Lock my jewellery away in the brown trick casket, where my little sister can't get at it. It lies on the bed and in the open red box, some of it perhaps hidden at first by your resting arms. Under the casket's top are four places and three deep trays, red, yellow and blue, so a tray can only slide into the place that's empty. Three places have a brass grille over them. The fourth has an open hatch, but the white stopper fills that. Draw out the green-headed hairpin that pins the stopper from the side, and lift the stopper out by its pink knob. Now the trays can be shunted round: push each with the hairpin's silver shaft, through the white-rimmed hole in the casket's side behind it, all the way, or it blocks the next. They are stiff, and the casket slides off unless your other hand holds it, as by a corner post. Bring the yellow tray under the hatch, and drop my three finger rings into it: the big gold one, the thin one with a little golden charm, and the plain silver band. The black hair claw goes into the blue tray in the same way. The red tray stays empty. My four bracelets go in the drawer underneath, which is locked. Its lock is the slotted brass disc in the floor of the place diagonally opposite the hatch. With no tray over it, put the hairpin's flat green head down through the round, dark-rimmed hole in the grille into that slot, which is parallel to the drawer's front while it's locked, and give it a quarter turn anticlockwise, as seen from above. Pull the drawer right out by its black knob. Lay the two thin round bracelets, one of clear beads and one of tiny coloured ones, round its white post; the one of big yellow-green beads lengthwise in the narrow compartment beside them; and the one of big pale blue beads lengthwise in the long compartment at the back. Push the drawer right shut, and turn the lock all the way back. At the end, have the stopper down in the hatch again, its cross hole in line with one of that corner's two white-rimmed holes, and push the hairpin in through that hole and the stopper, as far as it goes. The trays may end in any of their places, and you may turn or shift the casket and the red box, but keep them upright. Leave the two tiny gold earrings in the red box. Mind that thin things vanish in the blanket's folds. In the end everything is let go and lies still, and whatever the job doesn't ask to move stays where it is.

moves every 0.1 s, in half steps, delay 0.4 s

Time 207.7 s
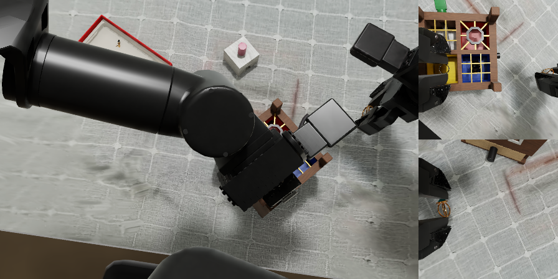C575 R573709318485598509554500584030e611598253 L526694284520597515560500420017e438603289

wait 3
L500500500500500498514
L500500500500500498513
L498500500500500500511
L498500500500500500505
L490464502
L483428505
L452436540500502502500
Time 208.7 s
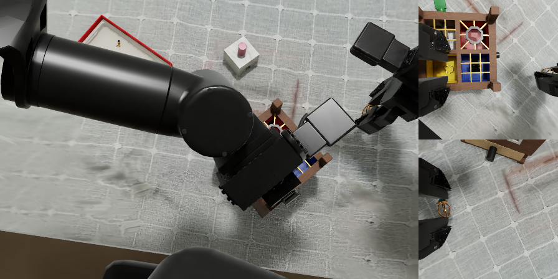C575 R573709318485598510554500584030e611598253 L526694284521597515560499420026e437602289

L420466570499504506500
L397486588499504508500
L397490588499504506500
L395494588499504506500
